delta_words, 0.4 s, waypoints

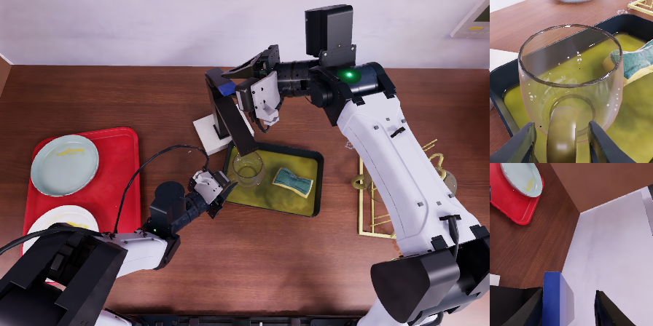R -27 396 310, -92 33 19, -20 -84 50, 29. L -42 636 199, 69 35 64, 66 6 -75, 36. Camera 707, 0 93 36, 100 0 0

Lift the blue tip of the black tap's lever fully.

R left 6 up 10 away 11 tipnear 9 cw 1 tipright 2 close 1 L left 1 down 3 near 3 tipnear 1 open 1
